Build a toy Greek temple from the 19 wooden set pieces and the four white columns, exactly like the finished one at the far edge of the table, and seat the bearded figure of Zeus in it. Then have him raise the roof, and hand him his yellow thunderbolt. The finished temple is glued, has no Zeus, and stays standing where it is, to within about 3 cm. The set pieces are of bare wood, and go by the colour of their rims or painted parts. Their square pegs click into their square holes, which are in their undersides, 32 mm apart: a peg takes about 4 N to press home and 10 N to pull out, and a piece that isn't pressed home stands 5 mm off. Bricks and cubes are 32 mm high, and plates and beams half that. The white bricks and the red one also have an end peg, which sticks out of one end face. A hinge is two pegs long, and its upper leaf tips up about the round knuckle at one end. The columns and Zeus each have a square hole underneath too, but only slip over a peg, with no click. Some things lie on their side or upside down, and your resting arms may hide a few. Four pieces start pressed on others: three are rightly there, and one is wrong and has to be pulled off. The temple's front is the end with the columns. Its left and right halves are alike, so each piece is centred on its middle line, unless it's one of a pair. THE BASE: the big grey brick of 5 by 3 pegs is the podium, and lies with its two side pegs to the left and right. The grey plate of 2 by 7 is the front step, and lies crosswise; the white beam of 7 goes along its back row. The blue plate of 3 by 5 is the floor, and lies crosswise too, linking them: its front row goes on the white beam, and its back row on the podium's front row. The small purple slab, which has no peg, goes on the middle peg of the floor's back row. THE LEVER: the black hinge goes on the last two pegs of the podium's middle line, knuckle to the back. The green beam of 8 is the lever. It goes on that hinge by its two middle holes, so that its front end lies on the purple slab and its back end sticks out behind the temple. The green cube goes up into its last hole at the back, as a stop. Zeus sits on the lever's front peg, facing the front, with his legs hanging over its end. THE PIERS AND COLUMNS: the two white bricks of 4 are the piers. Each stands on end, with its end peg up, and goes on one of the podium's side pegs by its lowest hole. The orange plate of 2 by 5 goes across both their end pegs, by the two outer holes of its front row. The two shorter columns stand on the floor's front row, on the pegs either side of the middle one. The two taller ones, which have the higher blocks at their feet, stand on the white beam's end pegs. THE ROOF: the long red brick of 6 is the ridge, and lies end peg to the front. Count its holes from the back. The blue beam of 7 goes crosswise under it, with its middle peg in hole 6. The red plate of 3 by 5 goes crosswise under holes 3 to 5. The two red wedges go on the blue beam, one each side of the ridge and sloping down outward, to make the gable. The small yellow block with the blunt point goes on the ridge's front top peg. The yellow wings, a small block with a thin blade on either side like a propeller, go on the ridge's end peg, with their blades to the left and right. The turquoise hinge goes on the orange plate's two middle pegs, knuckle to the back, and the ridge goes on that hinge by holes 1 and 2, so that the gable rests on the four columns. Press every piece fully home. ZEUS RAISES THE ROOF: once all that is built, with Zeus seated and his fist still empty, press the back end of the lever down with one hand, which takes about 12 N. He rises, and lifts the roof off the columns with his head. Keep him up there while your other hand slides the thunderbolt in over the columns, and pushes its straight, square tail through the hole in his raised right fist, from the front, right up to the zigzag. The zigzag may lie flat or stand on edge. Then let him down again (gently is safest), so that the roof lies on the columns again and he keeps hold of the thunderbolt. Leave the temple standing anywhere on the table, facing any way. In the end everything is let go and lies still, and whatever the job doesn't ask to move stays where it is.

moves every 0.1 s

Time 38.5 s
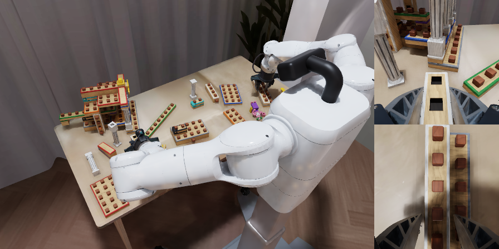C545 R602733546498597524599500511040e642631473 L445729454460549577589500546031e469641348

R499498502 L500501499500500500470
R499498502 L500501499500500500470
R500498502 L500500500500500500469
R500499502
hold
R499492499
